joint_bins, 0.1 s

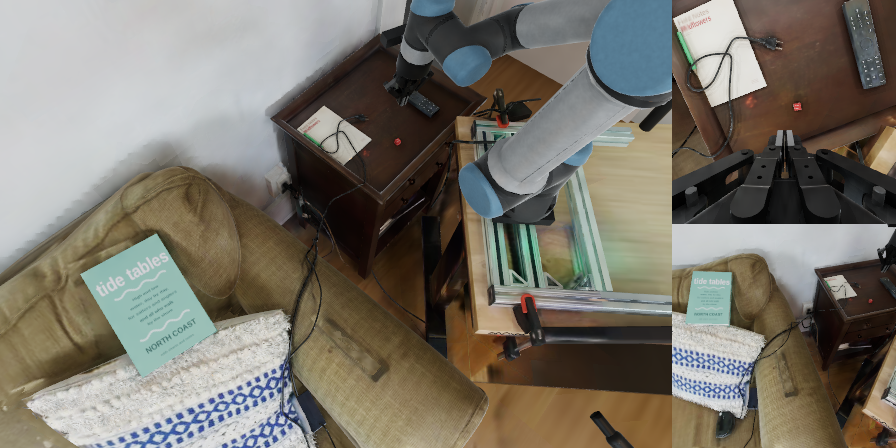R joints -237 -101 143 -139 -90 3, 294 -209 366, 6 -10 -99, -86 -51 0, 1. Camera 412 562 1165, 3 -46 -89, -100 -7 0

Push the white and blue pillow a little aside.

128 128 128 128 128 128 0
